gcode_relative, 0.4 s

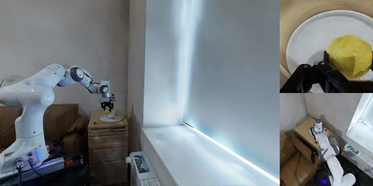R 750 297 154, 12 5 -99, -38 93 1, 62. Camera -204 -844 553, 79 59 -13, 60 -80 2

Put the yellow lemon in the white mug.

G91 G1 X29.2 Y18.0 Z36.6 A4.0 B-9.2 C0.0 S22.1
